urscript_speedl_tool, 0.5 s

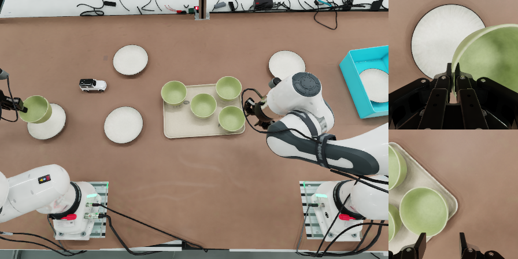R 205 845 326, -14 98 14, 69 20 -70, 46. L -744 886 394, 21 98 0, 98 -21 -2, 6. Camera 1038, -2 95 32, 100 2 0

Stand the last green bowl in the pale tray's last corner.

speedl(in_tool([0.000, 0.000, 0.000, 0.00, 0.00, 0.00]), a=5) # right
rq_move(125) # right
speedl(in_tool([0.001, -0.002, 0.002, 0.01, 0.00, 0.00]), a=5) # left
rq_move(255) # left
